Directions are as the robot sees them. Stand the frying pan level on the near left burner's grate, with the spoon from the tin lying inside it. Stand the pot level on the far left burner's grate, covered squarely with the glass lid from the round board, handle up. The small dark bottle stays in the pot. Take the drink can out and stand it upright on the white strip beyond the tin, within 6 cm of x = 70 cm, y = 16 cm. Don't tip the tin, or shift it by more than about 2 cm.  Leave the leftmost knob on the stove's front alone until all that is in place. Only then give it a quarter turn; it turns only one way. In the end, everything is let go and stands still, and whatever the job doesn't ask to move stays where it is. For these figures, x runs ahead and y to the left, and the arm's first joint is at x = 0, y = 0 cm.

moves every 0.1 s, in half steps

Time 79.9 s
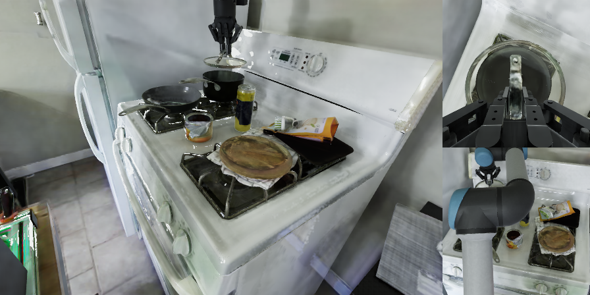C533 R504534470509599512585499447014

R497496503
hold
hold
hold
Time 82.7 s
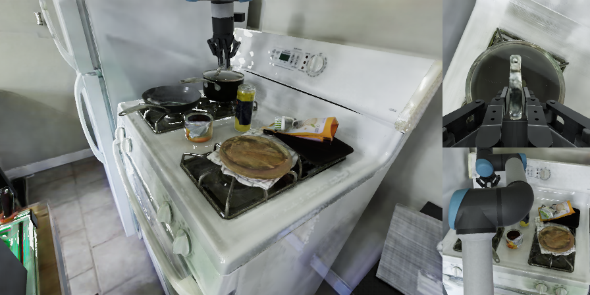C533 R504546470509599512585499448026

R500498500500500500517
hold
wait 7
R500486500
R500474500
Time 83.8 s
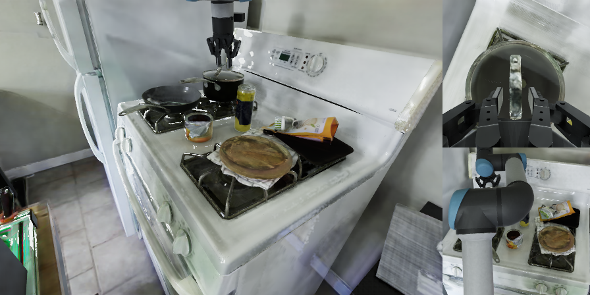C533 R504546470509599512585499448036

R500462500
R500454500
R500448500
R500446500
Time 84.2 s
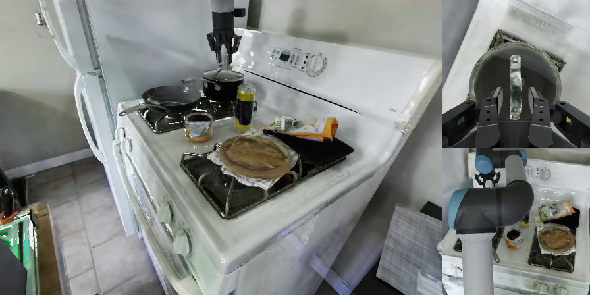C533 R504543470509599512585499448036

R500444500
R500450500
R500460500
R500472500
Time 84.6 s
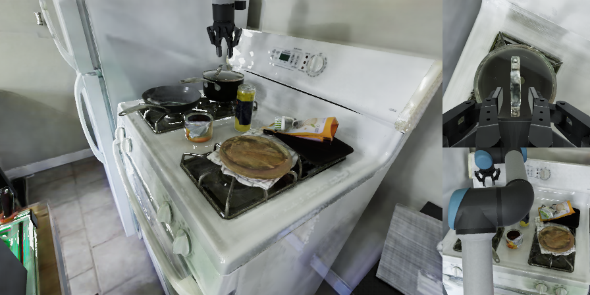C533 R504537470509599512585499448036

R500482500
R501488502
R501490502
R501492502
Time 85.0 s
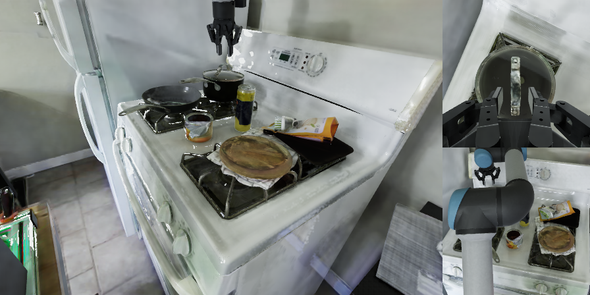C533 R504536470509599512585499448036

R500494500
hold
hold
hold
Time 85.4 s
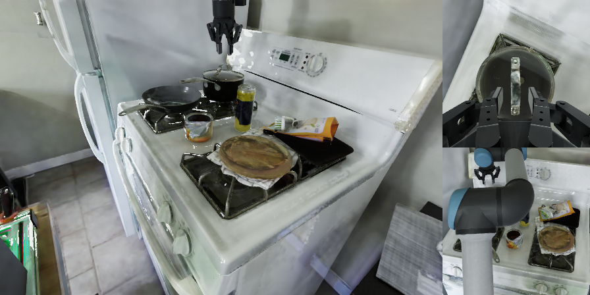C533 R504534470509599512585499448036

hold
R500504500
R500504500
R500504500
R500504500
R500504500
R486500494496500499500
R446490475487500498500
R389474444474500495500
R321450400457500490500
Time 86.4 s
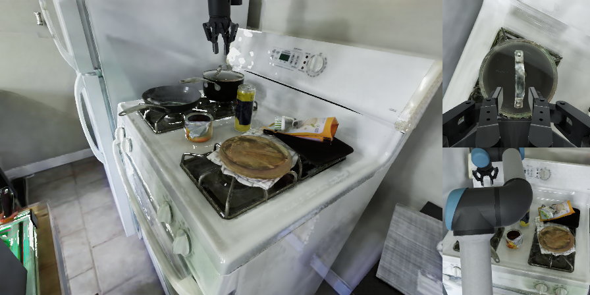C533 R498534468510599507585495448036

R259426347442500482500
R296434365449500484500
R268418320442496474500
R332436359456496478500
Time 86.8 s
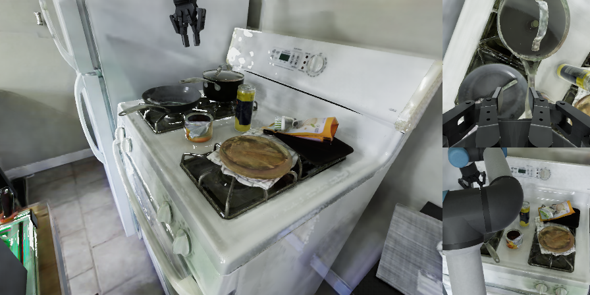C533 R472526451517597485584478451036

R301416307446492468500
R352434349459492475500
R323412290450486461500
R368432335462488470500
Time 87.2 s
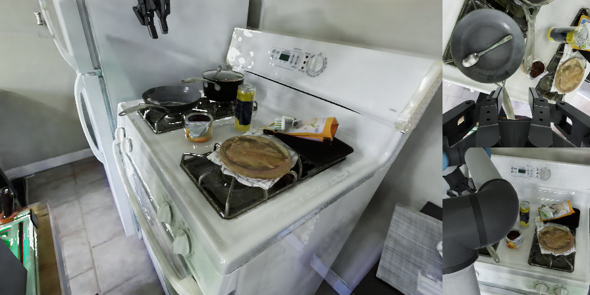C533 R451517430529590467582459460036

R348412281453478456500
R389432329464482465500
R377416282460472451500
R379406254459464441500
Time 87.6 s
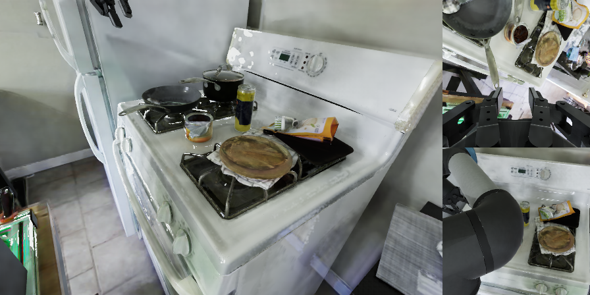C533 R437509410544579457577443473036

R407424298467468452500
R414422286467460445500
R432428295471456444500
R443436304474452443500
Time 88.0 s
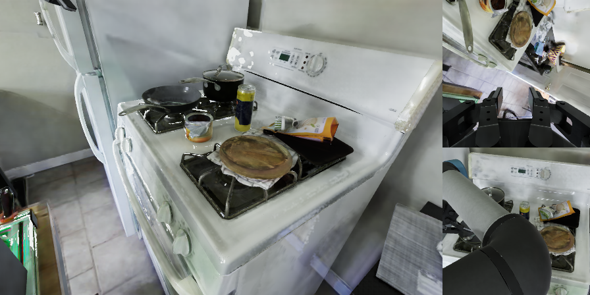C533 R423498381569557455562422496036

R457446329480454449500
R469462371486462460500
R481476418490474474500
R490488453495484485500
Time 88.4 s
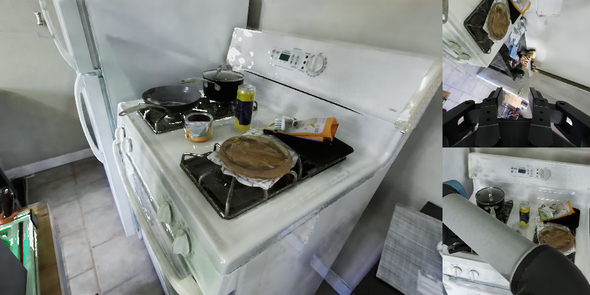C533 R419493364584541465547412511036

R495494476498492492500
R498496488
R500498494
hold
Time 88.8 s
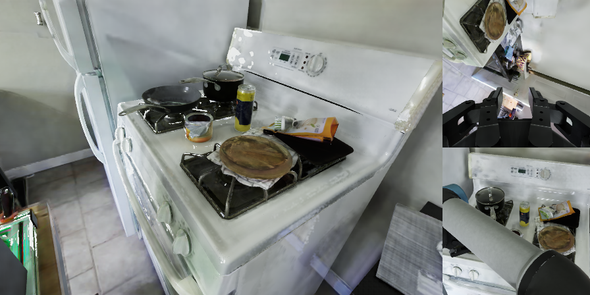C533 R419492361586538467544411513036

hold
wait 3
R502504508496498499500
R507512529488492493500
R515530564472482483500
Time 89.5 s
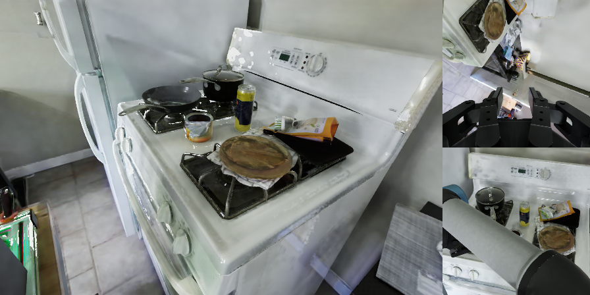C533 R419492362586538467544411514036

R519554605455468474500
R523586650436454467500
R518626689421440461500
R506672720409426461500
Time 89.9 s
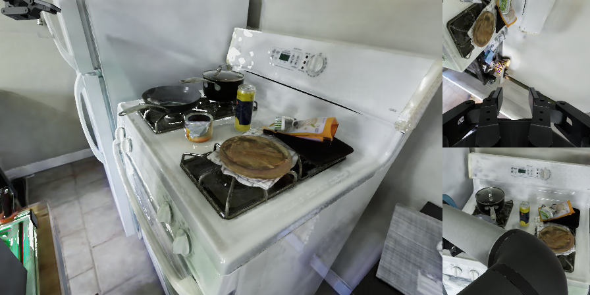C533 R422501378595518476527413542036

R500648678426440470500
R483690685418432472500
R464738684413424476500
R466700644430440484500
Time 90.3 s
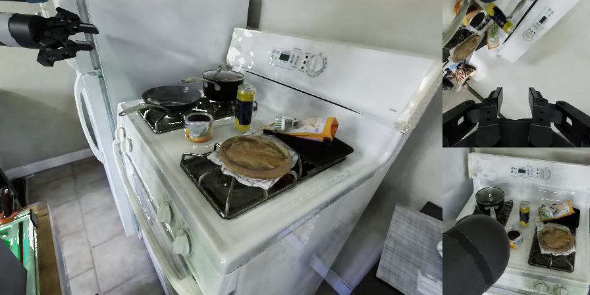C533 R421522401600502501500431573036

R452750644423432486500
R461694598443450492500
R446742596434442495500
R457688565449456499500
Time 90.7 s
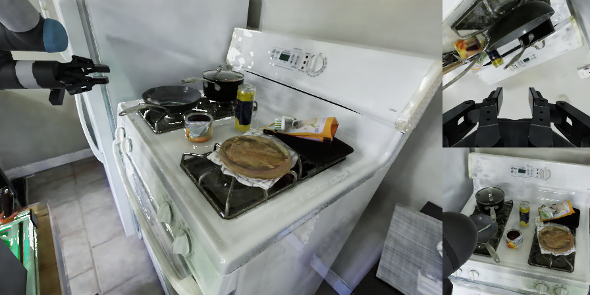C533 R416548416597501525478454586036

R443734559440448502500
R433764541434444503500
R445718527447456504500
R441728512445456506500
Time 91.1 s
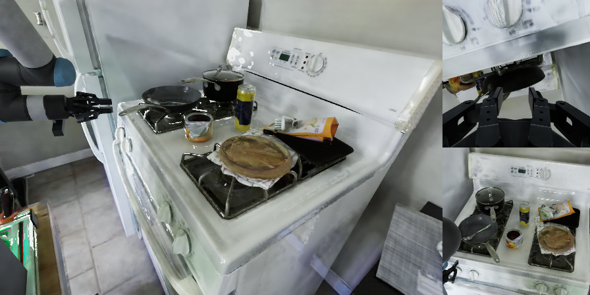C533 R409576422589510544459476588036

R447706497452462506500
R456672492460468506500
R468622491472478504500
R481576491482486503500
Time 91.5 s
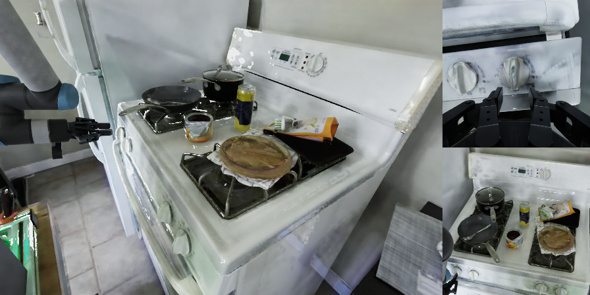C533 R403596422582520553448489585036

R490542495490494501500
R494522495494498502500
R497514497
R499508498
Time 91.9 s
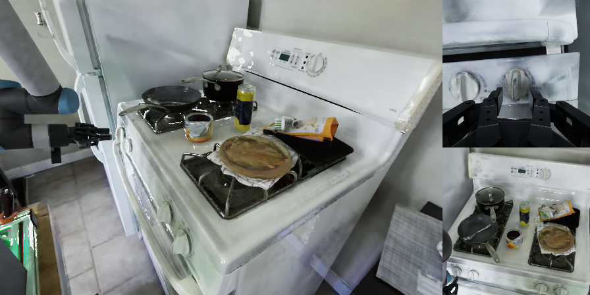C533 R402600421581523554446491584036

R500506500
hold
hold
hold
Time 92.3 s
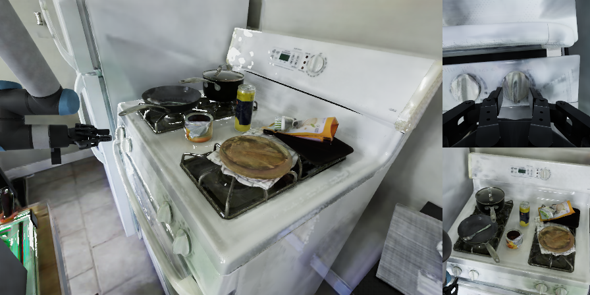C533 R402600421581523554446492584036

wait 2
R503498503500500500494
R508500506500500500494
R511500507500500500494
R513500509
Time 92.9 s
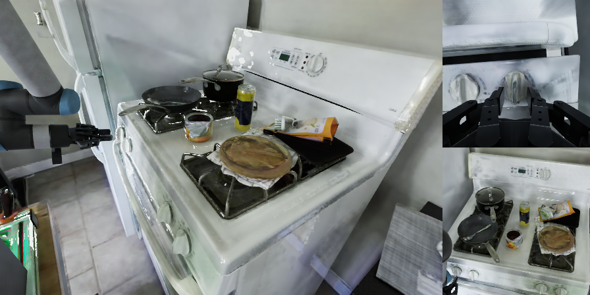C533 R403600422581523554446492584031

R513500509
R512502507
R512502507
R512502505
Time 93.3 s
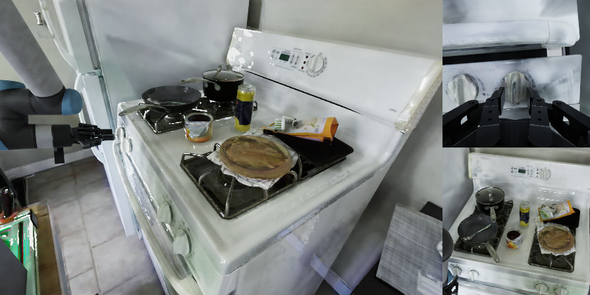C533 R404601422581523554446492584030

R512502505
R512502505
R509502503
R509502503
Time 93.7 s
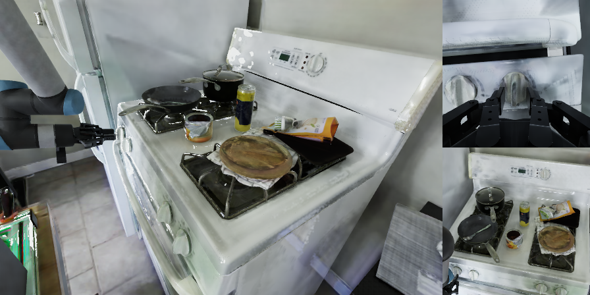C533 R405601423581523554446491584030

R509502503
R509502503
R509502503
R509502503
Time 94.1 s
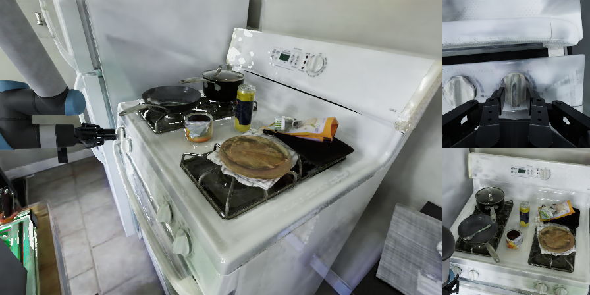C533 R406601424581523554446491584030

R509502503
R509502503
R509502502
R507502502
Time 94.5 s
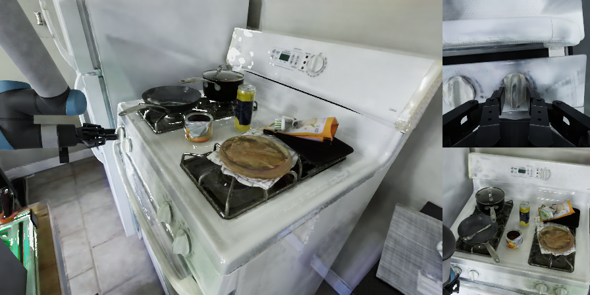C533 R406601424581523554446491584030

R506500500
R504500501
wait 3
R502500499500500500490
R499500498500500500490
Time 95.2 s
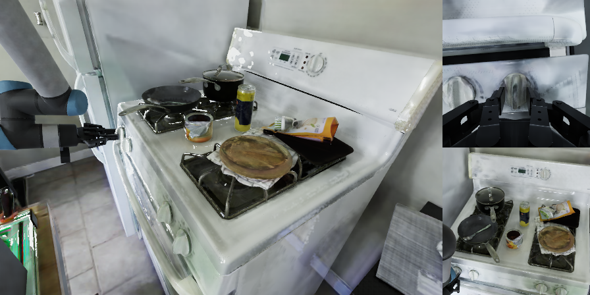C533 R407601424581523554446492584030

R499500498500500500490
hold
hold
hold
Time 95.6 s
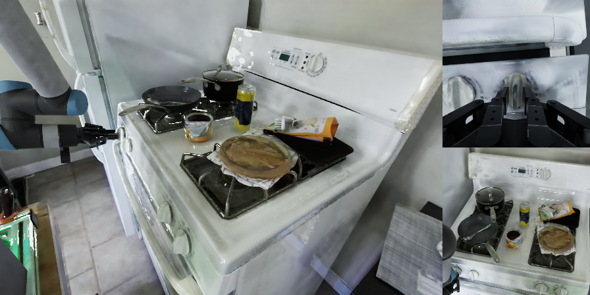C533 R407601424581523554446492584020

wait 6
R500500500500500500492
R500500500500500500492
R500500500500500500492
hold
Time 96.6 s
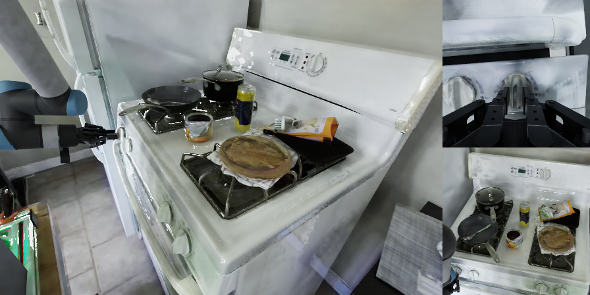C533 R407601424581523554446491584017

R500500500500500500495
R500500500500500500495
R500500500500500500495
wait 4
R500500500483494486490
R500500500465490475490
R500500500434482455490
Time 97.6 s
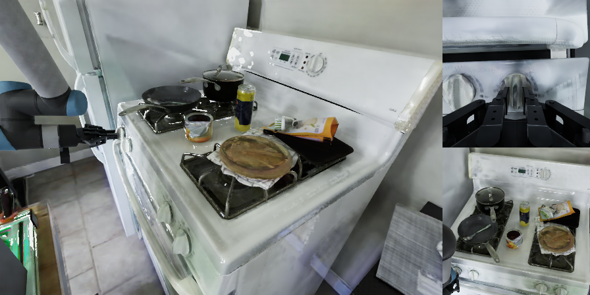C533 R407601424581523554445499583017

R500500500411474439490
R500500500388468425490
R501500502374464415490
R501500502368462410490
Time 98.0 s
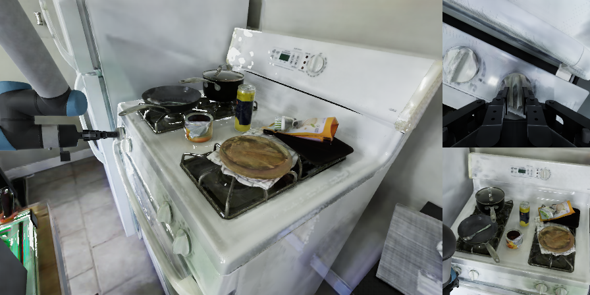C533 R407601424581523554442548566017

R501500502366462411490
R500500500377466418490
R500500500388468425490
R500502500411476439490
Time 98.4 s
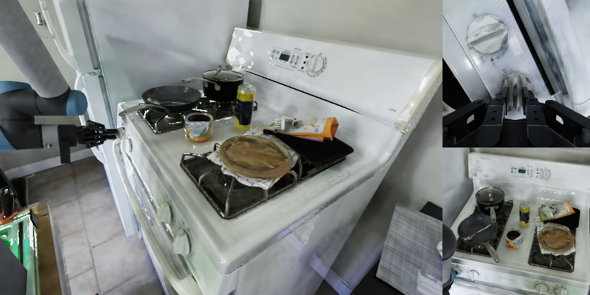C533 R407601424581522554461589522017

R500502500429480453490
R500502500453488470490
R500502500471492482490
R500502500484496490490
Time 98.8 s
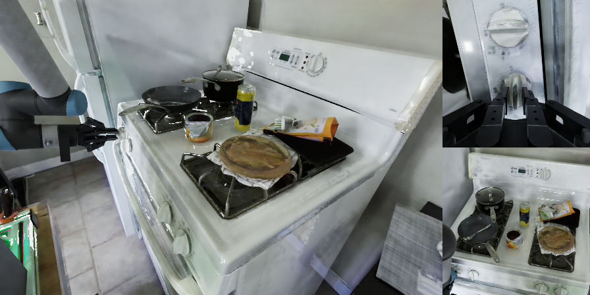C533 R407601424581522554474597498017

R500502500493498496490
hold
hold
R500502500498500499523
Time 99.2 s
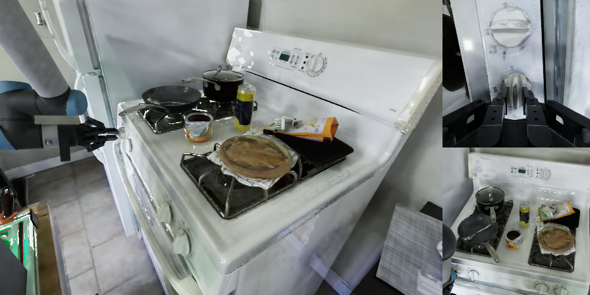C533 R407601424581522554476597496017

R500502500498500499523
R500502500498500499523
R500502500500500500523
R501502502500500500516
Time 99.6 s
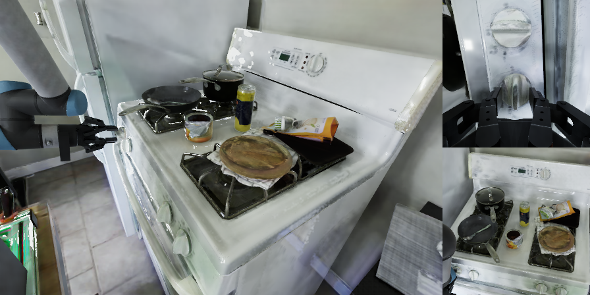C533 R407601424581522554476597496039

hold
hold
hold
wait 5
R491496492500500500520
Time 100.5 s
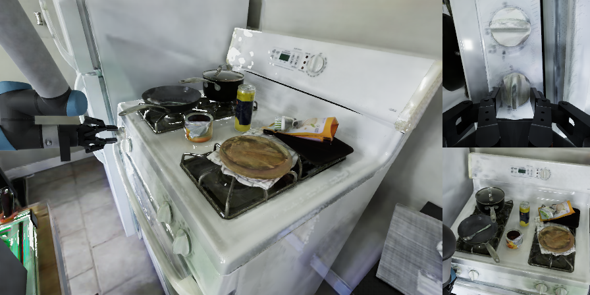C533 R407601424581522554476597496040

R481490487500500500520
R473486481500500500520
R468482478500500500520
R468482476500500500510
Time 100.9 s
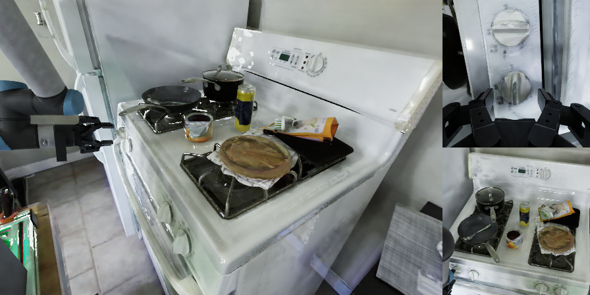C533 R405600423581523554476597496059

R468482476
R473484479
R478474482
R481466485
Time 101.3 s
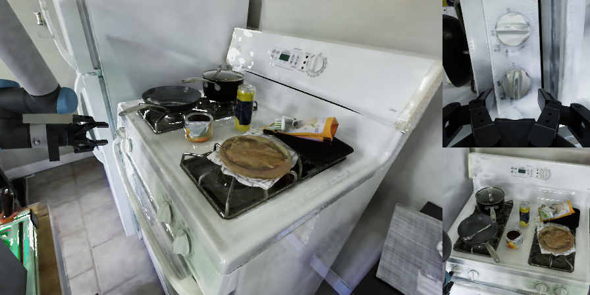C533 R401599421581523554476597496059

R483458486
R486452488
R486450488
R488452487
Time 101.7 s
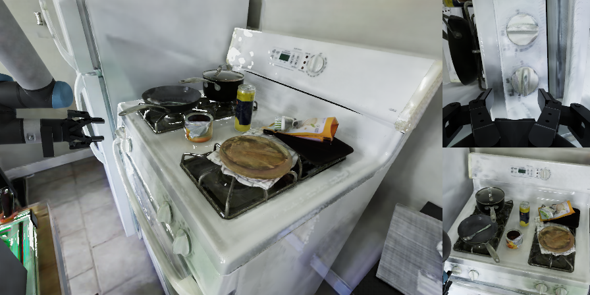C533 R400594420581523554476597496059

R491462490
R493474492
R496484493
R498490494
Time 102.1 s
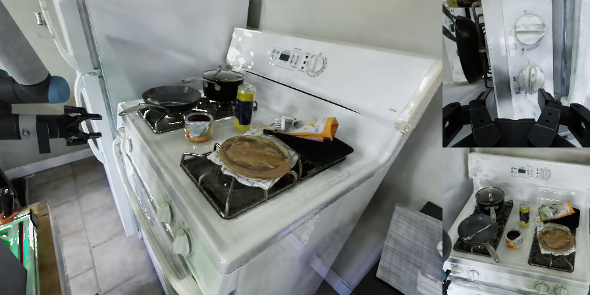C533 R399591419581523554476597496059

R499492496
R499494496
R499496498
hold
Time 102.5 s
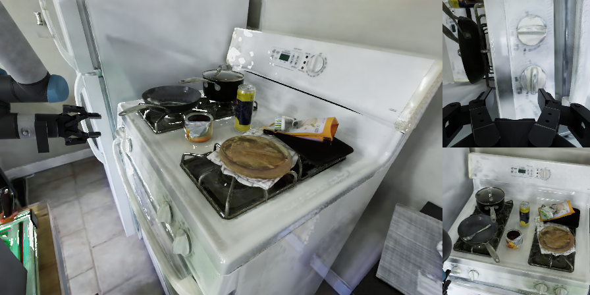C533 R399590418581523554476597496059

hold
hold
hold
hold
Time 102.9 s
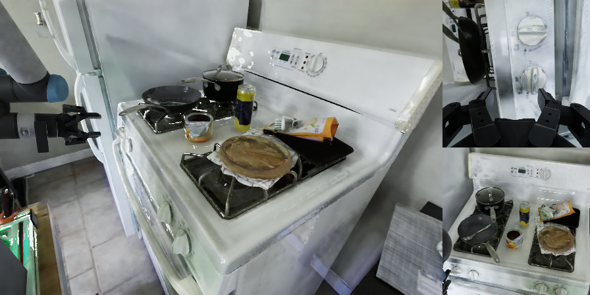C533 R399590418581522554476597496059

hold
hold
hold
hold
